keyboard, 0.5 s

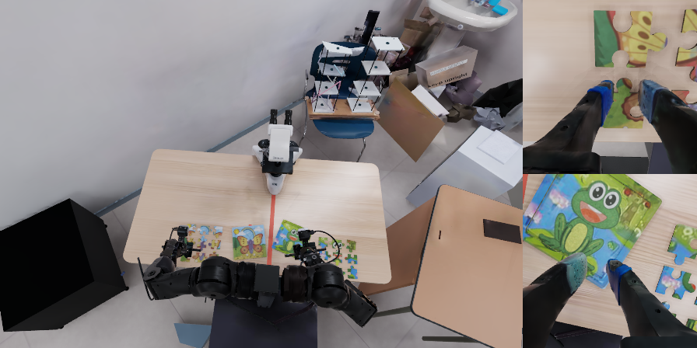R 178 1224 286, -8 87 49, 99 -1 17, 20. L -329 1302 288, 1 98 20, 100 0 -9, 21. Camera 1319, 1 89 46, 100 -1 0

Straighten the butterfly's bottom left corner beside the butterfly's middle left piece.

L> d41 r22 w5 i1 e3 l1 z20
